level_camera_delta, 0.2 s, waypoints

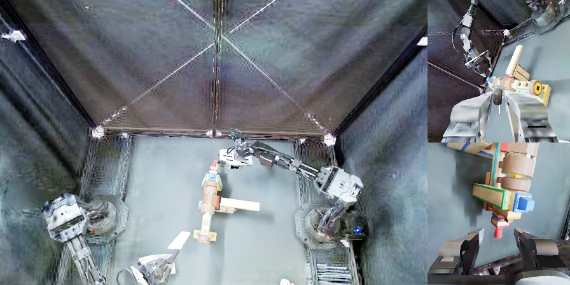R 66 1088 428, -46 89 2, -89 -46 -3, 47. L -120 934 52, 65 32 69, 31 72 -62, 10. Camera 1246, 2 90 44, 100 -2 0

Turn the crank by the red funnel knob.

R487514539496518506501 L567502535524486511490
